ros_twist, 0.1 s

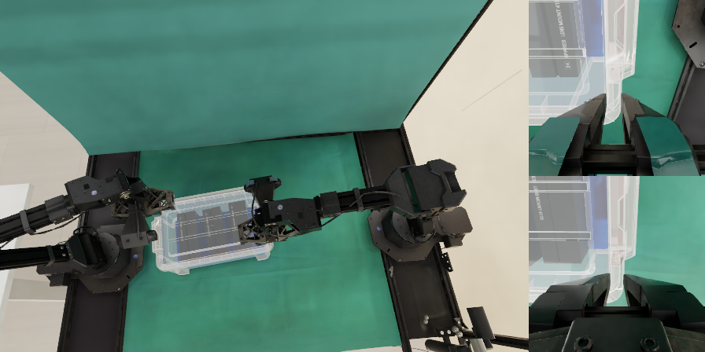R -16 -33 178, 0 1 -100, 8 -100 -1, 12. L 83 276 175, -1 1 -100, -9 100 1, 12. Camera -181 -14 985, 39 -3 -92, -10 -100 -1

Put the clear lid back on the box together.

right_twist: {linear: {x: 0.001, y: -0.003, z: -0.001}, angular: {x: 0.00, y: 0.00, z: 0.00}}
right_gripper: {position: 0.001}
left_twist: {linear: {x: 0.000, y: 0.000, z: 0.000}, angular: {x: 0.00, y: 0.00, z: 0.00}}
left_gripper: {position: 0.000}
